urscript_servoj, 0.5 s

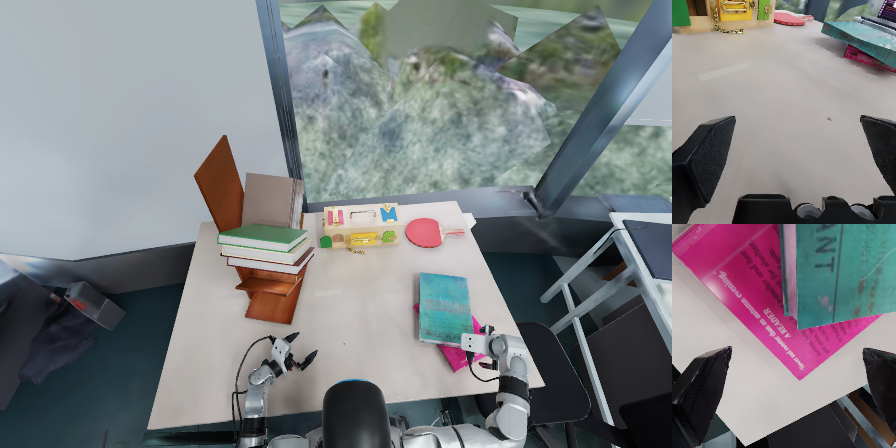R joints -21 -87 16 33 5 -14 65, 256 -406 82, 33 -1 -94, 91 -25 32, 83. L joints -3 33 10 -14 -33 27 -44, 295 129 81, 66 -73 -19, -71 -69 16, 83. Camera -43 20 1044, 65 0 -76, -4 -100 -3
servoj([-0.3587, -1.5266, 0.2829, 0.5833, 0.0817, -0.2467, 1.1368]) # right
rq_move(0) # right
servoj([-0.0598, 0.5806, 0.1693, -0.2502, -0.5747, 0.4672, -0.7756]) # left
rq_move(0) # left

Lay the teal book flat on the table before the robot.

servoj([0.1870, -1.7266, 0.0609, 0.0512, 0.2841, 0.0248, 0.6321]) # right
